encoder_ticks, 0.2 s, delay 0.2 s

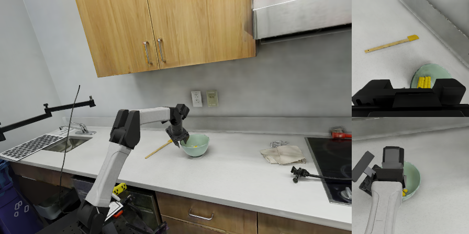R joints 18 136 121 -45 -26 -58, 523 212 89, 30 56 -77, 95 -20 22, 38. Camera 33 -554 558, 50 80 -32, 81 -57 -16
2252,3591,3427,1533,1752,1391,38

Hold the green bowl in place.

2252,3590,3427,1533,1752,1391,37
